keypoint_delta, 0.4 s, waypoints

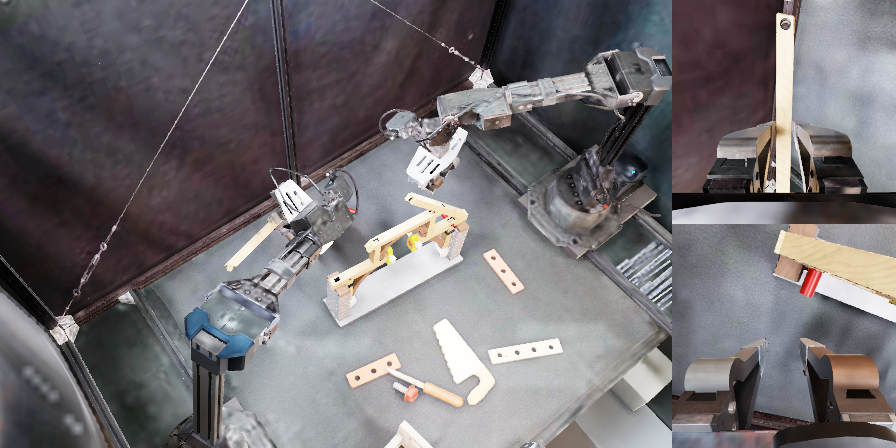R 198 1028 713, 1 100 0, -63 1 -78, 24. L -121 1061 642, -56 74 38, 54 67 -52, 13. Camera 1215, 0 86 52, 100 0 0

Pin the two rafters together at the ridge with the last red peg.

R500500500503500504497500497 L546440434454397576470406538
